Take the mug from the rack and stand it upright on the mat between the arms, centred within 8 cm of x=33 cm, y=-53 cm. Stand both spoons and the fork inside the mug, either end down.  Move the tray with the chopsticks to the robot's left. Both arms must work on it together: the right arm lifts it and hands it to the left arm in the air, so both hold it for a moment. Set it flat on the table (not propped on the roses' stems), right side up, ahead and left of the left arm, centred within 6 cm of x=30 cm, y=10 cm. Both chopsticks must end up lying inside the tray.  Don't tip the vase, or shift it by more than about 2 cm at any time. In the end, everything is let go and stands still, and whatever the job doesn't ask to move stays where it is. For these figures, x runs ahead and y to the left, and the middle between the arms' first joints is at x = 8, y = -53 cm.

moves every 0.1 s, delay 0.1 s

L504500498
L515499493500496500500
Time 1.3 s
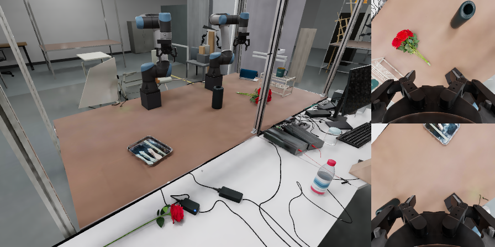C531 R469582596500600499400500507085 L628583716501600500401501510085

L533498486500492500500
L556499479500486500500
L583503475500481500500
L611509476500476501500
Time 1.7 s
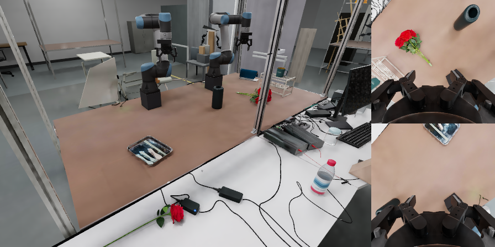C531 R469582596500600499400500507085 L635583713501600500400501504085

L639518484500473501500
L615517492500478501500
L633527506500476501500
L599523509500483500500
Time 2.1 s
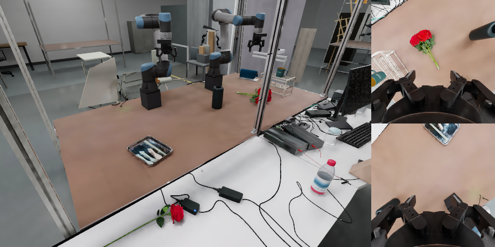C531 R469582596500600499400500507085 L663585709501600500401501484085

L621534524500479500500
L640546543500476501500
L616540540500480501500
L630551560500478501500
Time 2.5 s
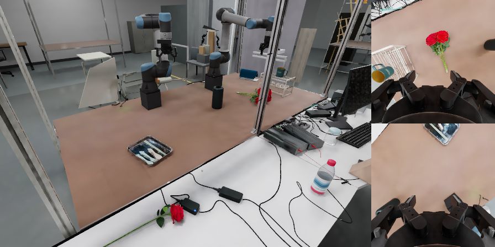C531 R469582596500600499400500507085 L691592713501600500405501468085

L595540549500484501500
L605550567500482500500
L577539554500487500500
L585548569500485500500
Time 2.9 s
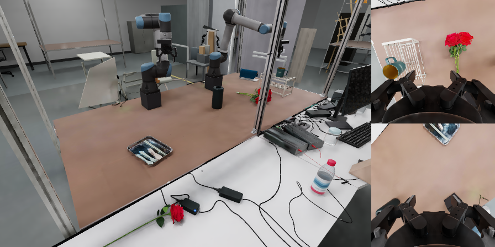C531 R469582596500600499400500507085 L718603726500600500412500453085

L584552579500484500500
L566543565500487501500
L559542565500488501500
L544534553500491501500
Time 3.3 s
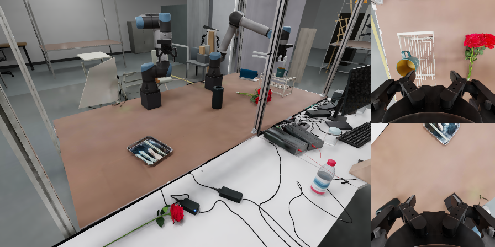C531 R469582596500600499400500507085 L737613743500600500418500443085

L530524538500494501500
L518516524500496500500
L509510514
L504506507
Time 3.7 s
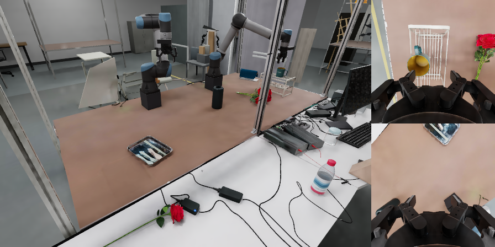C531 R469582596500600499400500507085 L745619753500600500421500438085

L502504504
L501503503
L500503502
L500502502
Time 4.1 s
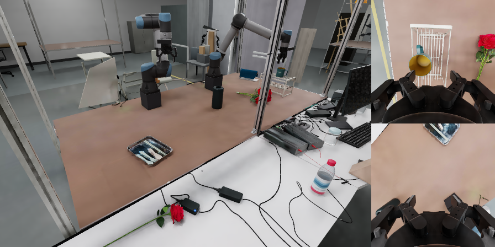C531 R469582596500600499400500507085 L746620754500600500422500437085

hold
hold
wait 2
L502520499
L505557499
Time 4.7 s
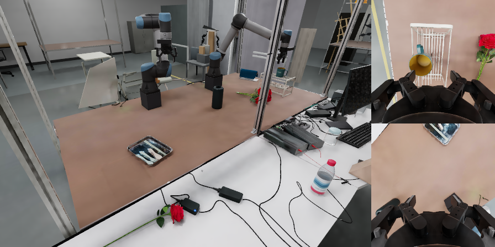C531 R469582596500600499400500507085 L746621754500600500422500437085

L506576500
L505567500
L503548500
L502528500
